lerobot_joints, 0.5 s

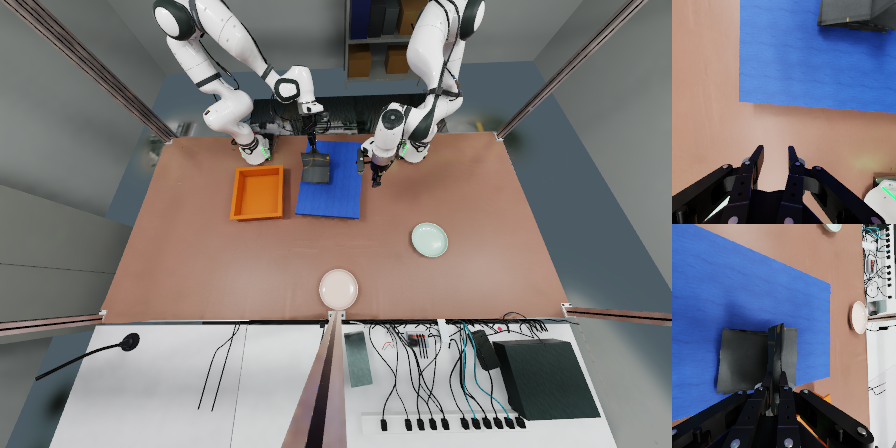R joints 45 -23 40 -153 -30 141 19, 136 -106 230, 56 10 -82, 83 -4 56, 12. L joints 30 -23 -69 -130 -22 119 66, 367 196 264, 1 0 -100, -100 4 -1, 35. Camera 869 25 1051, -34 -2 -94, 0 100 -2
{"right_j1.pos": 45.5, "right_j2.pos": -23.2, "right_j3.pos": 39.8, "right_j4.pos": -153.4, "right_j5.pos": -30.2, "right_j6.pos": 141.3, "right_j7.pos": 18.6, "right_grip.pos": 13, "left_j1.pos": 29.6, "left_j2.pos": -23.1, "left_j3.pos": -69.2, "left_j4.pos": -129.8, "left_j5.pos": -22.4, "left_j6.pos": 118.9, "left_j7.pos": 66.0, "left_grip.pos": 39}

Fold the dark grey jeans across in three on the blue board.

{"right_j1.pos": 31.4, "right_j2.pos": -13.6, "right_j3.pos": 62.4, "right_j4.pos": -150.0, "right_j5.pos": -49.3, "right_j6.pos": 135.2, "right_j7.pos": 44.0, "right_grip.pos": 0, "left_j1.pos": 29.6, "left_j2.pos": -23.1, "left_j3.pos": -69.2, "left_j4.pos": -129.8, "left_j5.pos": -22.4, "left_j6.pos": 118.9, "left_j7.pos": 66.0, "left_grip.pos": 40}
